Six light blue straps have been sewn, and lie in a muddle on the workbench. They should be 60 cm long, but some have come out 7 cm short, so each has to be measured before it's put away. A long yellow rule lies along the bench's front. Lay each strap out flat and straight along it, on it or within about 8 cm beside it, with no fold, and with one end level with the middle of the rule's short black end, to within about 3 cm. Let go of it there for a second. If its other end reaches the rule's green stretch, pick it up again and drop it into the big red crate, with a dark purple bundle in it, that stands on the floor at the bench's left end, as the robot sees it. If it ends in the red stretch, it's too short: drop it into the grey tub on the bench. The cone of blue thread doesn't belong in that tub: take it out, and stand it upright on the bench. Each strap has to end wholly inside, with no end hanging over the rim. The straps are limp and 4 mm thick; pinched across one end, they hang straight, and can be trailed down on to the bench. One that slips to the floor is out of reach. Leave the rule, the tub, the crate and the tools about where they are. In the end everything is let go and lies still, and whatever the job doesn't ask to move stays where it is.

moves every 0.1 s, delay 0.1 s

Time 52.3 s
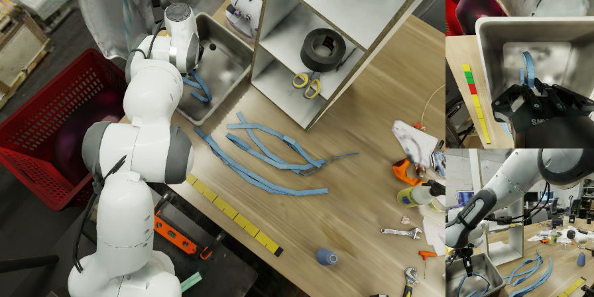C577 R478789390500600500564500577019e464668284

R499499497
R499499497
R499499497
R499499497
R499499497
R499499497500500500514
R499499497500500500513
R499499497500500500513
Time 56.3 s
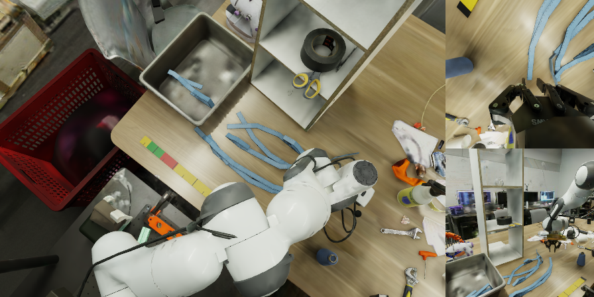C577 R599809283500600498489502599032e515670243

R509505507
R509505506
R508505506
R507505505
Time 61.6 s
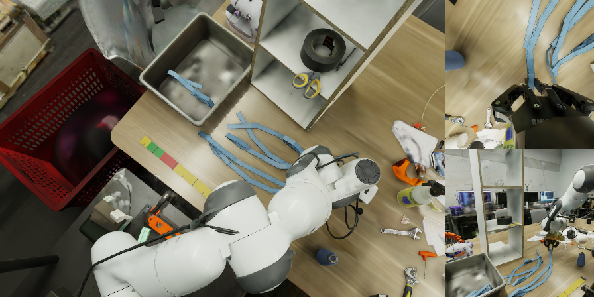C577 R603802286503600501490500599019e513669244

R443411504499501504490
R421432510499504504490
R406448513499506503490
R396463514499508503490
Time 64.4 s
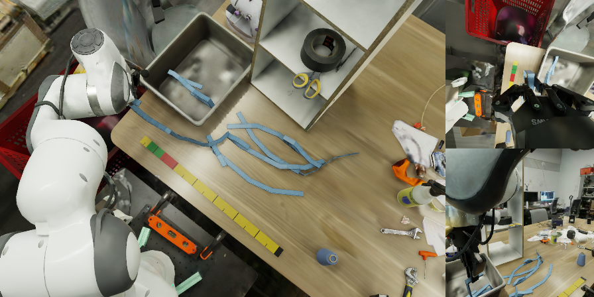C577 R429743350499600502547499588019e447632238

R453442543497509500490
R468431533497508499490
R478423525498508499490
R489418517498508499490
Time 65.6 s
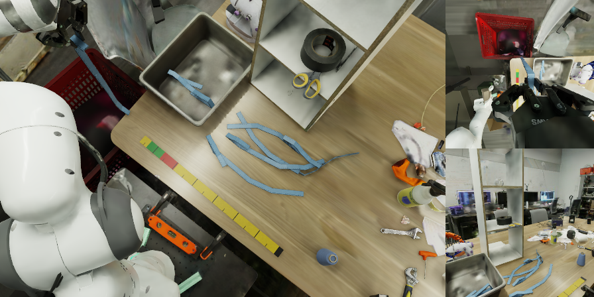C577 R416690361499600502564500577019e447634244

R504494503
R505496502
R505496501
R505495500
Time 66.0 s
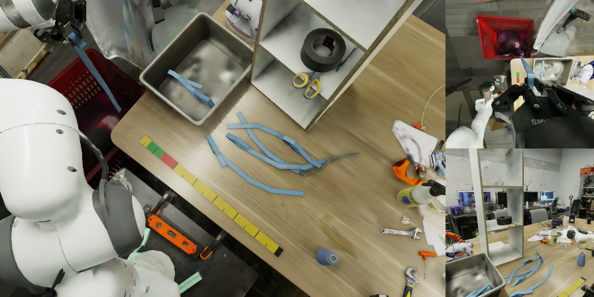C577 R416690361498600501564501577019e448634245

R504495501
R502496501
R501498501
hold
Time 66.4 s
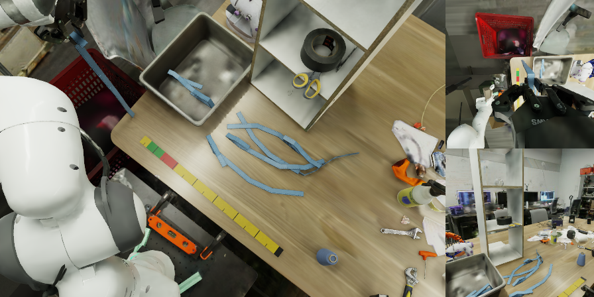C577 R417688361500600500565500576019e448635246

hold
hold
hold
hold
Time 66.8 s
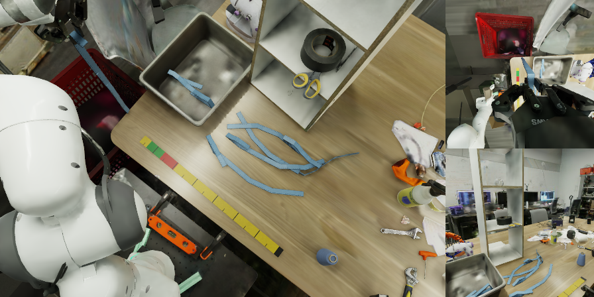C577 R417688361500600500565500576019e448635247

hold
hold
hold
hold
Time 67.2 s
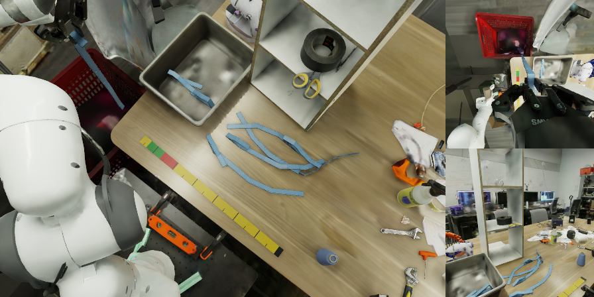C577 R417688361500600500565500576019e448635247

hold
hold
hold
R512502490
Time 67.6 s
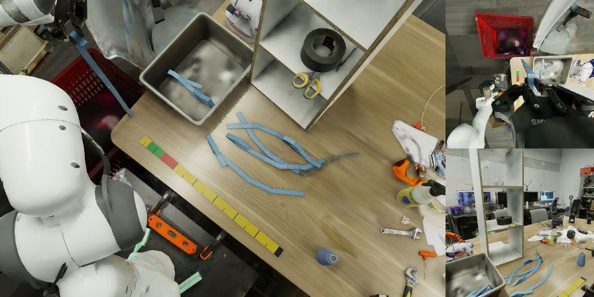C577 R417688361500600500565500576019e448635246

R524505481499499499490
R541520467
R552533456
R559550448500499500490
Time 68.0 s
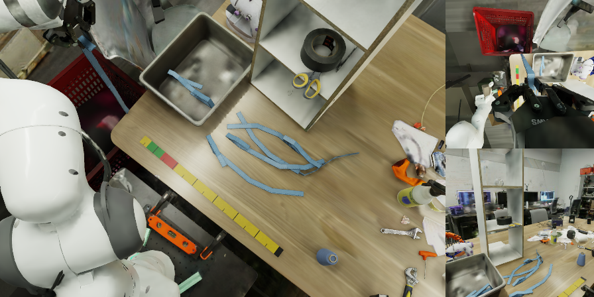C577 R426692357501600497564501577019e447633241

R563561443
R563570440501500499490
R562574438
R560575439
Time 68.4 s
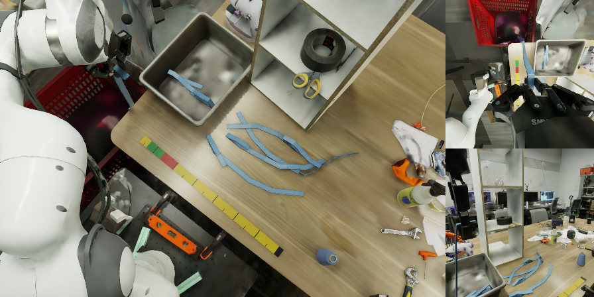C577 R444709343503600494564502576019e445630227

R559574441503500500490
R558570443
R557567445503500500490
R555564446
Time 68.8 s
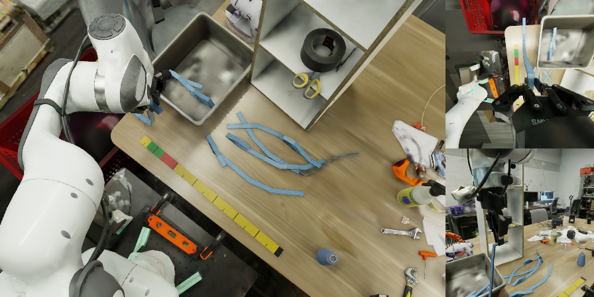C577 R464733326504600493565502576019e443629218

R555562447502499500490
R556561448
R558561449502499498490
R559561449502499497490
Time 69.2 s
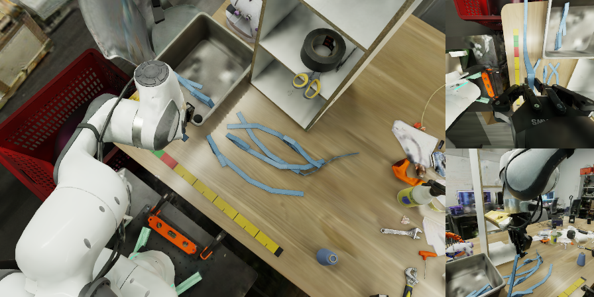C577 R481752312504600493565503576019e444629217

R559562449501498497490
R558563449501498498490
R558564450
R557565451502498501490
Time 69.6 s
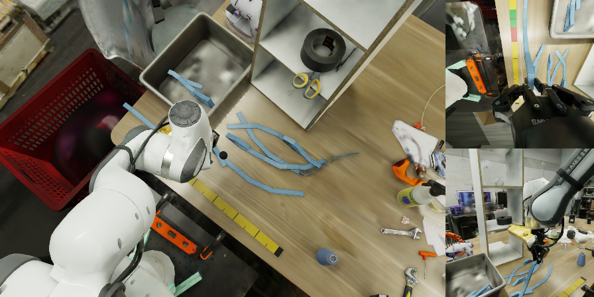C577 R496767299506600493565501576019e449629220

R557565451502498502490
R557565450503498502490
R557565450503498502490
R556565450503498503490
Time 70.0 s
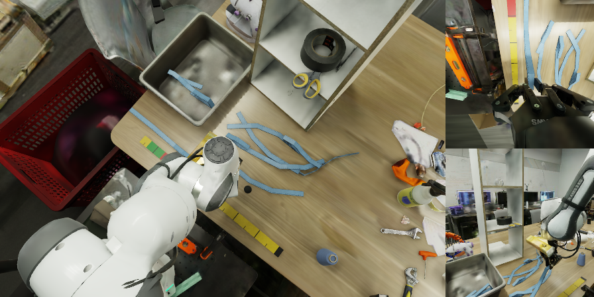C577 R515787282504600496565501576019e465632231

R556566451502498503490
R557565453502498503490
R558565455503499502490
R553559460503499502490
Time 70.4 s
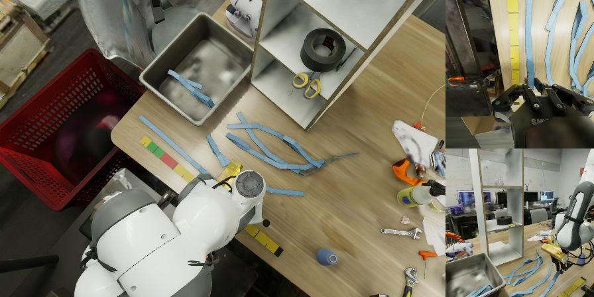C577 R531804267501600497565502576019e485641237

R547553465503499501490
R541544472
R537538478
R536533479
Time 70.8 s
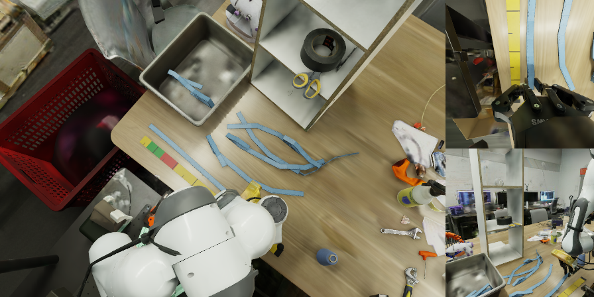C577 R542815257500600497565502576019e499650237

R536531478503499500490
R534527479
R532523480
R528518482
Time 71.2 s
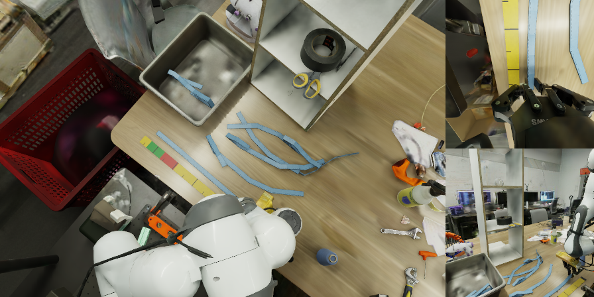C577 R553823248500600498565502576019e509657233

R525514485
R519510489
R513507492
R506505496
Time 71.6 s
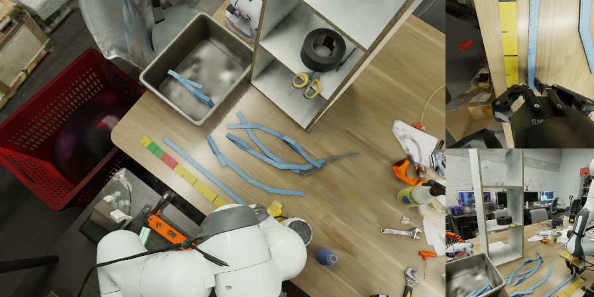C577 R560826244501600499565501576019e513661230

R502503499
hold
hold
R498500500
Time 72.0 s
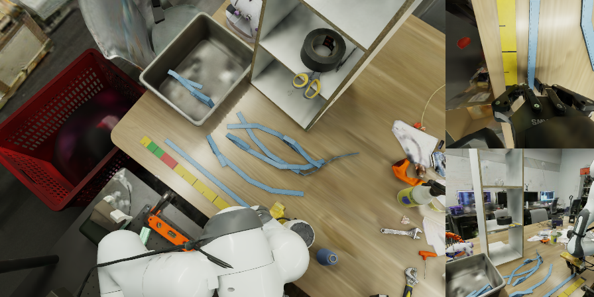C577 R560827244501600499565500576019e514662230

R497500500
R497500499
R497500499
R498500499
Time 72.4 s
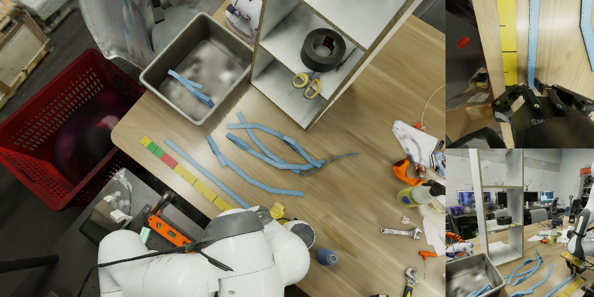C577 R560827244500600500564500577019e514662228

hold
hold
hold
hold
R499500501500500501517
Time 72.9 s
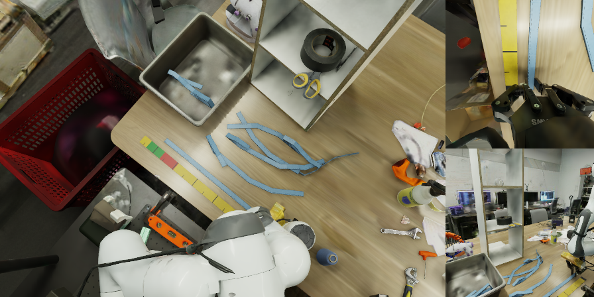C577 R560827244500600500564500577019e514662228

R499500501500500501517
R495487505500500500517
R491474508500500500509
R475471520
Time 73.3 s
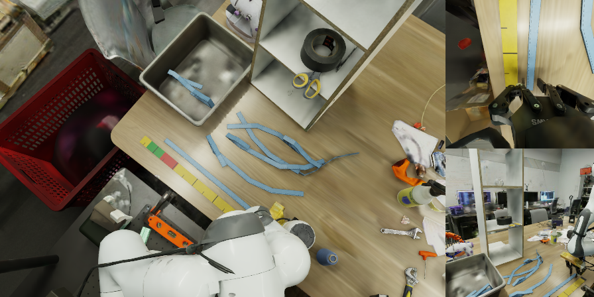C577 R559826246499600500563500577036e512660229

R459470531
R442475543
R431480552499503499500
R428483555499504498500
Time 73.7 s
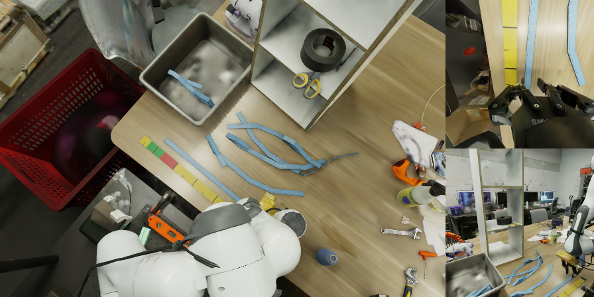C577 R546821257497600500562502579036e507656235

R429484553500504497500
R432485551500504497500
R436485549500504497500
R444487543500504496500
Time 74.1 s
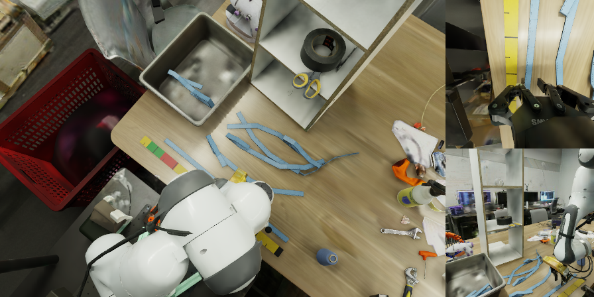C577 R521820277496600499561503579036e495652251

R451489539501505496500
R466499527501505496500
R479509517501505496500
R492515507501504496500
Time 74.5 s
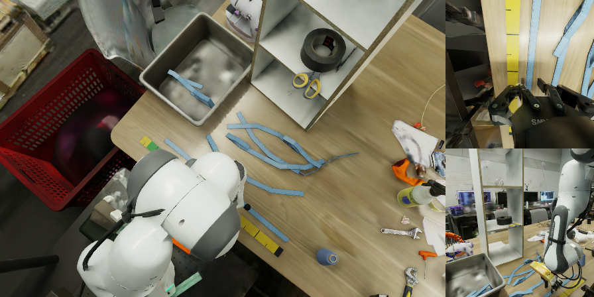C577 R508819287497600499561503579036e488652259

R500520502501504497500
R505521500501504497500
R508519501501504497500
R510516502501504497500
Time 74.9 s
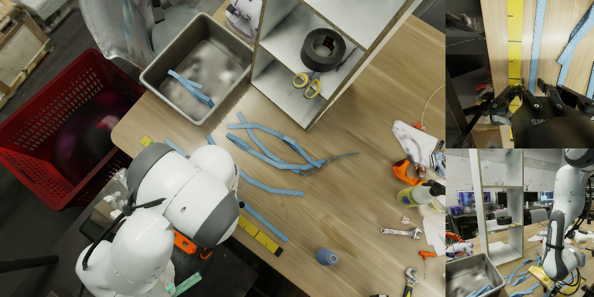C577 R506824287497600498561503579036e488656263

R510513503501504497500
R510508503502504497500
R510505502502504496500
R509502502502504496500
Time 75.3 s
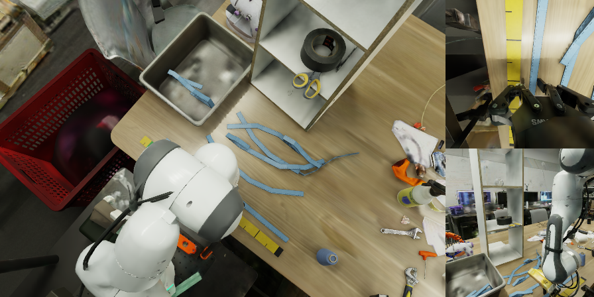C577 R506827287497600498561503579036e489658265

R509501501501504497500
R508501501501504497500
R508501501501504497500
R507501501501503497500
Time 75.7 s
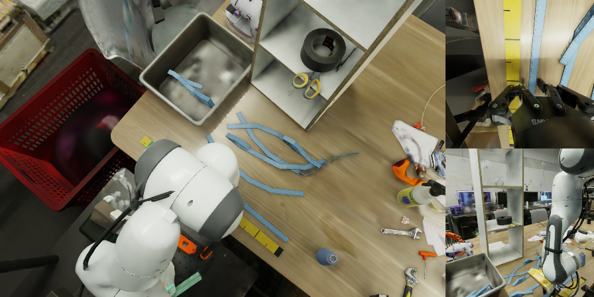C577 R507827287498600499563502578036e489659265

R504501501
R501501501
hold
R500502501
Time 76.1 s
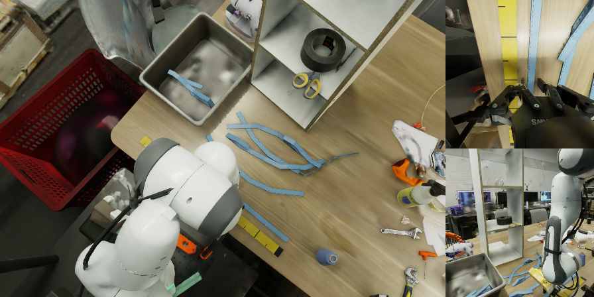C577 R508827288500600500564500577036e489659266

R501503500
R501503499
R501502499
hold
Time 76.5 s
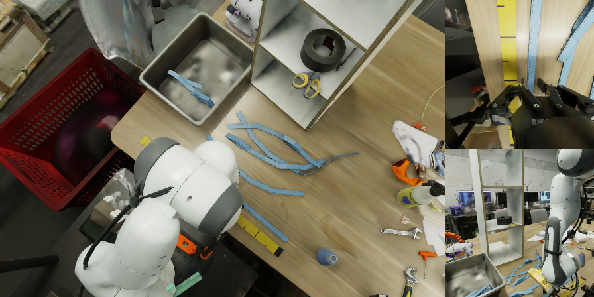C577 R508828288500600500564500577036e489660267

hold
R500501499500500501465
R500501499500500501465
R500501499500500501468
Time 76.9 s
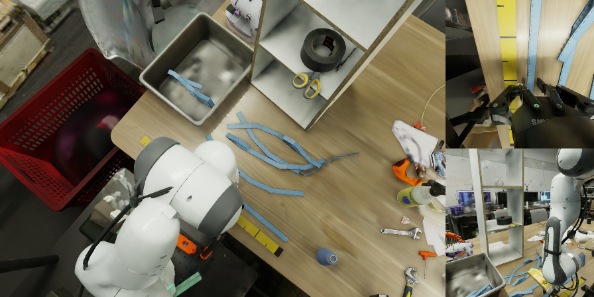C577 R508828288500600500564500577024e489660267

R500502499500500501477
R499500499500500501481
R499500499500500501481
R499480499500499501481
R499461499500497501490
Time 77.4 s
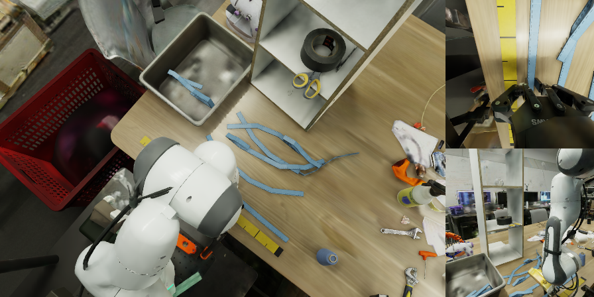C577 R508828288500600500564500577019e488658265

R498433499500495501490
R495408498499493501490
R484392500499492501490
R473386502499491501490
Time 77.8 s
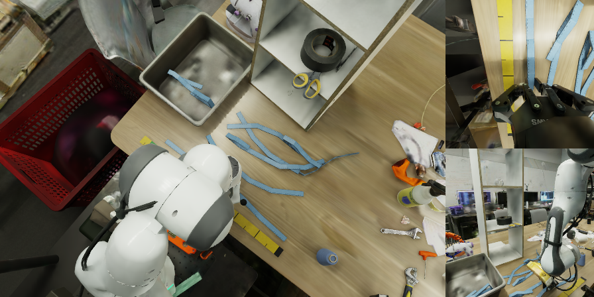C577 R510812291500600500562500578019e480647255

R455392508499490501490
R444401512499490500490
R435414517499491500490
R431425521499492499490
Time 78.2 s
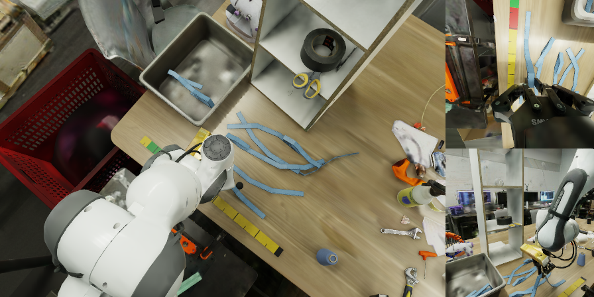C577 R495782301499600501554500584019e460632233

R430433524499492499490
R431438526499492499490
R432443530499493499490
R432446535499494500490
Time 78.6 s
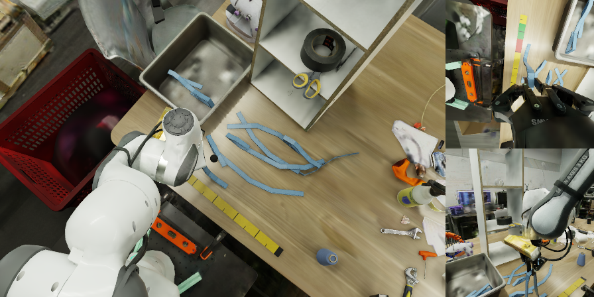C577 R474765312500600501547499588019e450629221

R431452539498494500490
R430458542498494500490
R429466546498494500490
R429474549497494500490
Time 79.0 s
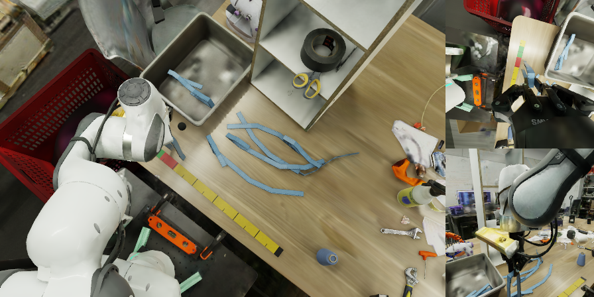C577 R455754324500600503541497591019e447629220

R429484553496494501490
R430492557496494501490
R431500560496494500490
R433505562496493499490
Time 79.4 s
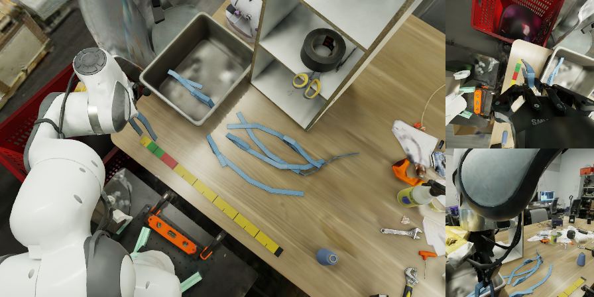C577 R432749340498600503535498594019e446631231

R434507564496493498490
R434508565496493498490
R434508567496494497490
R434507568497494497490
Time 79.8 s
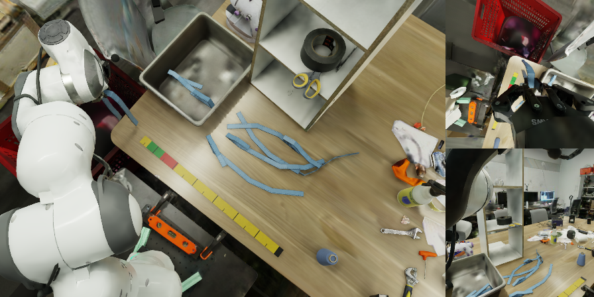C577 R410751357498600502528499596019e445638251

R433507569497494497490
R432506569498494498490
R435506568498494498490
R438506568498494497490
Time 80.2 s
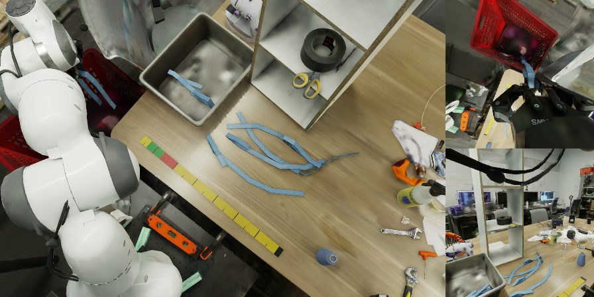C577 R388754374497600501521500598019e440651270

R453504558499496497490
R466503549499497497490
R482500536500499497490
R493496527500499497490
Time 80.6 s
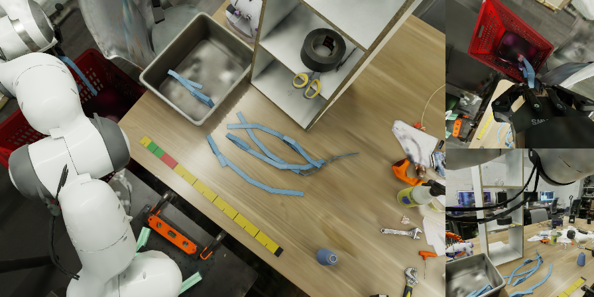C577 R372757387497600499517501599019e431667282

R501493518500499497490
R506492512500499497490
R508491508500499496490
R509492506501499496490
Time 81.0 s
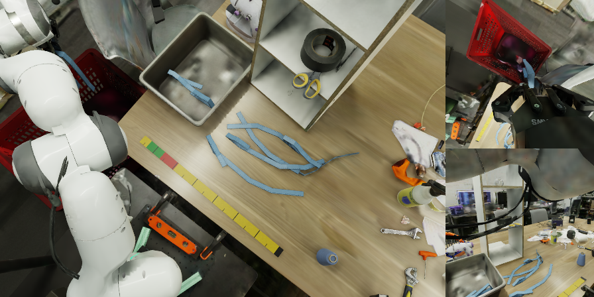C577 R371757390497600499518502598019e429672285

R508492504501498496490
R508493503500498496490
R507494502500499497490
R505496502
